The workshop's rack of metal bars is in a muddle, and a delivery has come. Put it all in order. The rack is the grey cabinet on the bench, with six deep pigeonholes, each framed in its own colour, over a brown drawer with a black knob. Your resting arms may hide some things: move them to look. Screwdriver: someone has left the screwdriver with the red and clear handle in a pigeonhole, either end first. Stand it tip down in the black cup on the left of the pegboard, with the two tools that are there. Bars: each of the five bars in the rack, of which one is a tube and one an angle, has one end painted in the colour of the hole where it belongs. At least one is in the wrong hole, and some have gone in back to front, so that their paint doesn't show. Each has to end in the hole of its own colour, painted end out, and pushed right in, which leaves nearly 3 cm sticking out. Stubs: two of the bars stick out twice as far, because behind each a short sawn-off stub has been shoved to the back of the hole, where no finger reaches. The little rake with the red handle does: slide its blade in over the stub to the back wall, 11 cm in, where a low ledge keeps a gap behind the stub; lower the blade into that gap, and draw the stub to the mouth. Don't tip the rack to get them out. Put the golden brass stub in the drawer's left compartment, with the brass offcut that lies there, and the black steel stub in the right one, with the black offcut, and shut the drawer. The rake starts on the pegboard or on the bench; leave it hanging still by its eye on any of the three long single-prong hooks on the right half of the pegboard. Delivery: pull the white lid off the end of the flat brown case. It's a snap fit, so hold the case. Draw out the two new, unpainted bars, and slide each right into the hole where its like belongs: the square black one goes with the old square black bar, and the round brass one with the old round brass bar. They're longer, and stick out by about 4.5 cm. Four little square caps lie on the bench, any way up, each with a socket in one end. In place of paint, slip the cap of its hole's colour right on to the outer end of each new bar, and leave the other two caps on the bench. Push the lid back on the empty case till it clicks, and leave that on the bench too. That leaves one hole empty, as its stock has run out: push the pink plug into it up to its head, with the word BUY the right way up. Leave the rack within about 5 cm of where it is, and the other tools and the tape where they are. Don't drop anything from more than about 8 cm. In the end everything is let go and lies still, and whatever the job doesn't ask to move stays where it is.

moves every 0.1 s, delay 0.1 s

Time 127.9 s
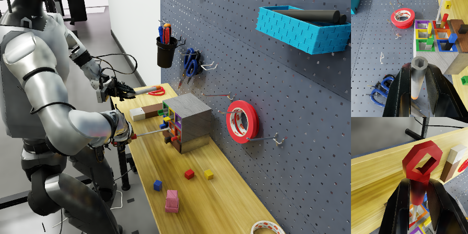C533 R464629413501579561464443574017e455570346 L466613454582499442501600500015e406572482

R498509502495495497490
R498508502495496497490
R498509502495496497490
R498508503496496497490
R500505501497497498490
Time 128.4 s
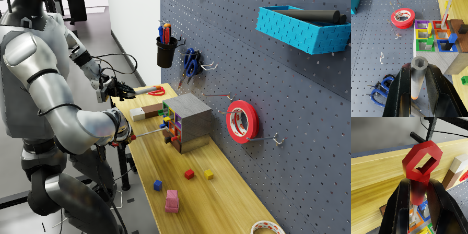C533 R463632415501583556457450575017e457573349 L466613454582499442501600500015e406572482

R500503499
R500502499
hold
hold
hold
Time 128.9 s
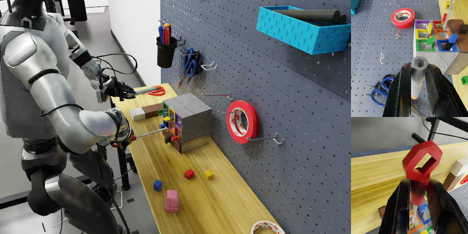C533 R463633415501584555456451575017e458573350 L466613454582499442501600500015e406572482

hold
R505499503
R510498506501501499490
R514498509
R515498509
R519497512
R521497512
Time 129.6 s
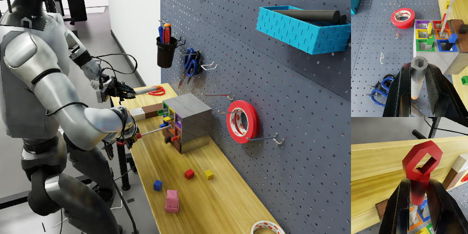C533 R469633418503584555454452575017e460573354 L466613454582499442501600500015e406572482

R523497513
R525497512
R521498511
R517499509
R515498507
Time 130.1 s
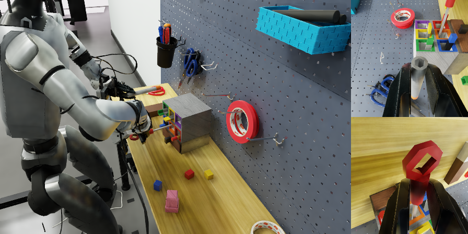C533 R477632423502584555454452575017e465572360 L466613454582499442501600500015e406572482

R515498507
R515497508
R514498509
R515498508
R516498508
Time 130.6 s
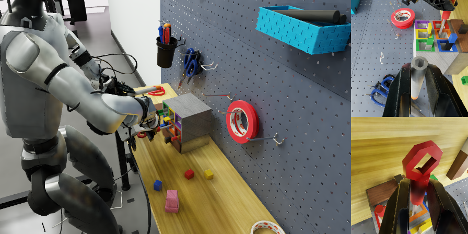C533 R483632427503584555454452575017e467572365 L466613454582499442501600500015e406572482

R512498505
R511498505
R510498505
R511497507
R509498504
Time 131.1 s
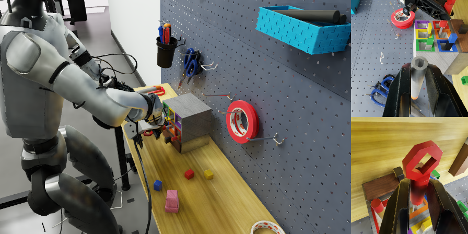C533 R487633429502584555455452575017e468571369 L466613454582499442501600500015e406572482

R508498504
R508499504
R510499505
R510499504
R508499502
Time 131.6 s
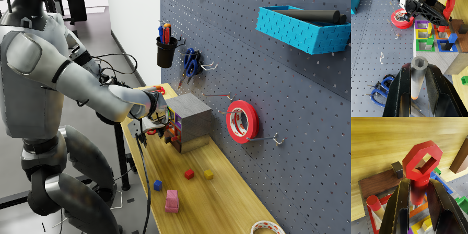C533 R489633431502583555456451575017e469571372 L466613454582499442501600500015e406572482

R505498501
R504497501
R503497502
R503497502
R503497502
R503497502
R503497502
R503497501
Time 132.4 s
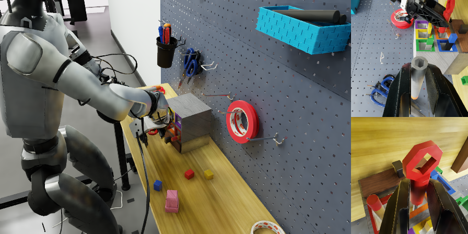C533 R490633431502584555456451575017e469570373 L466613454582499442501600500015e406572482

R502498501
R502499501
R502499500
R502499500
hold
hold
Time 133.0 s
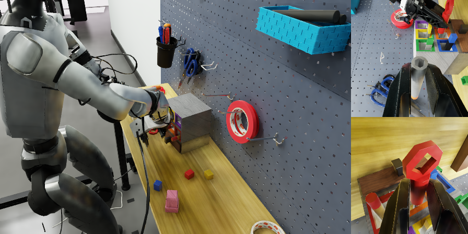C533 R490633431502583555456451575017e469570373 L466613454582499442501600500015e406572482

R501505500
R500510500
R497509497
R494506493
R481502488
R472502484
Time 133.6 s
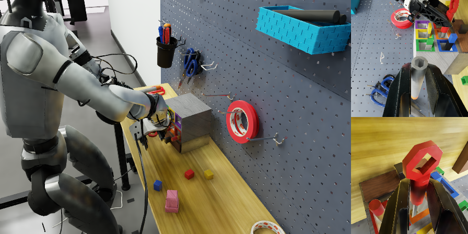C533 R489635429503583555456452575017e468572371 L466613454582499442501600500015e406572482

R472500488
R475499491
R478499492
R480499492
R484499494
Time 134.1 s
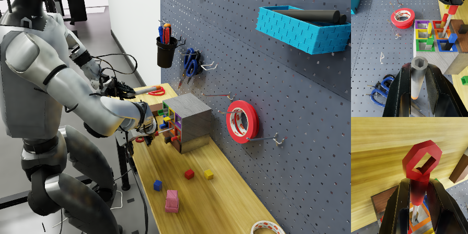C533 R479635424502583555456451575017e465573362 L466613454582499442501600500015e406572482

R487499495
R489500496
R490500496
R490501495
R492502496
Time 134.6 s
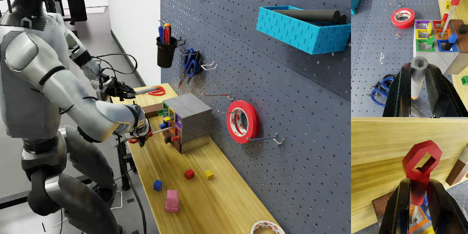C533 R475635422503583556455451575017e463573359 L466613454582499442501600500015e406572482

R492502496
R491502495
R491501496
R494501497
R496501499
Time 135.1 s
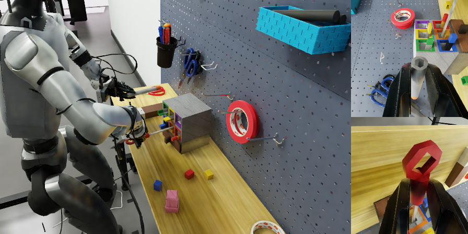C533 R473634421503583556455451575017e463573357 L466613454582499442501600500015e406572482

R497502498
R497502498
R497502498
R496502498
R497502498
R497502498
R497502498
R497502498
R497502498
R497501499
R497501500
hold
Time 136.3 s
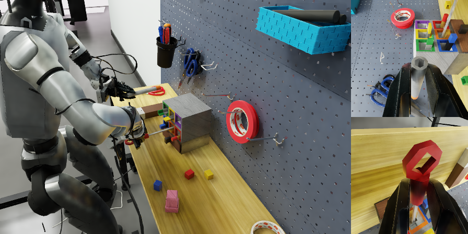C533 R472635421502583556456451575017e462573357 L466613454582499442501600500015e406572482

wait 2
R498500499
R497501499
R500500501
R504499502
R504493502
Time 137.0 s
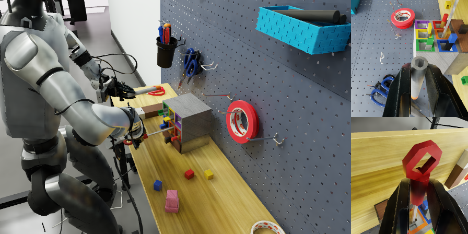C533 R472635421502583555456451575017e462573356 L466613454582499442501600500015e406572482

R503487501
R497488499
R493491498
R490495496
R490497495
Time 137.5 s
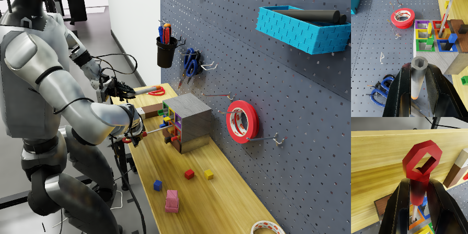C533 R470632419502584555455452575017e462572354 L466613454582499442501600500015e406572482

R486498493
R483498491
R492490482
R505481475
R509469476
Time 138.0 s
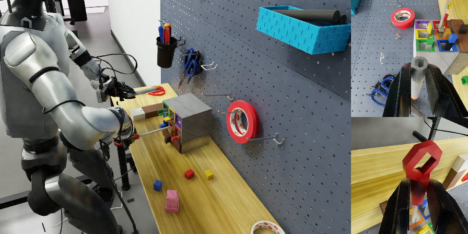C533 R467630411504584554456453576017e459569348 L466613454582499442501600500015e406572482

R507459484
R501470494
R498485501
R497495504
R500497502
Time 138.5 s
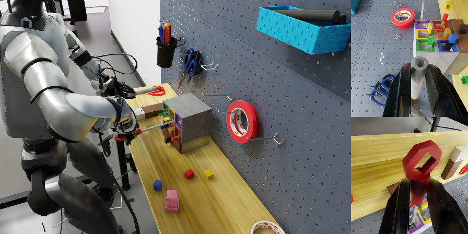C533 R469620407503584555455452576017e458560343 L466613454582499442501600500015e406572482

R501498502
R501498501
R501498501
R502498501
R502498501
R502498501
R502498501
R502498501
R502498501
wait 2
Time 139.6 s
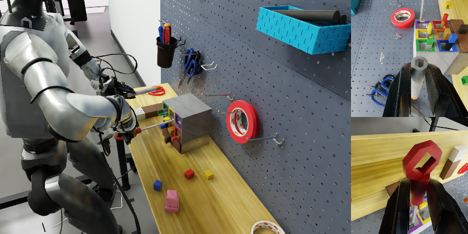C533 R469620407502583555455451575017e459560343 L466613454582499442501600500015e406572482

hold
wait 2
R504500502
R508500505
R511501507501500500490
R511501507
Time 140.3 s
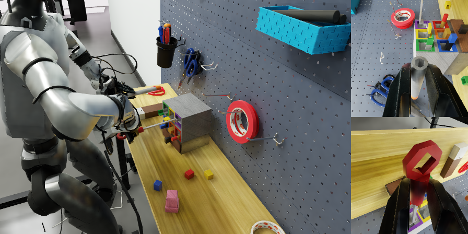C533 R471620409503583556455451575017e460560344 L466613454582499442501600500015e406572482

R516501508
R520499511
R523499512
R523499512
R520500509
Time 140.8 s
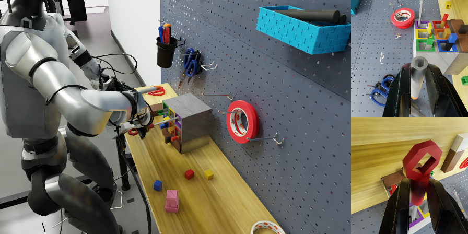C533 R480619414503583556455451574017e464561349 L466613454582499442501600500015e406572482

R516500507
R513501505
R512501506
R513501506
R513500506
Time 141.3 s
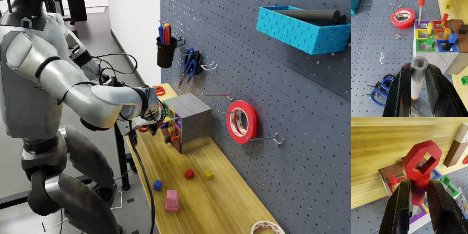C533 R486619417503583556455451575017e468562355 L466613454582499442501600500015e406572482

R514500507
R514501507
R510501504
R510501503
R510500504
